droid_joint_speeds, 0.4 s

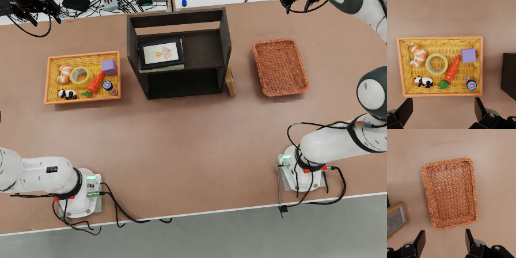R joints 6 -5 3 -101 -6 91 16, 507 -471 421, -6 -12 -99, -12 -98 13, 63. L joints -1 1 -4 -96 -1 97 -3, 564 481 412, -1 -3 -100, -2 -100 3, 89. Camera -145 -13 1113, 30 -2 -95, -11 -99 -1

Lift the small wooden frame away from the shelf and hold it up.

[0.09, -0.16, 0.19, -0.35, -0.18, 0.17, 0.40, 0.30, 0.00, 0.00, 0.00, 0.00, 0.00, 0.00, 0.00, 0.00]
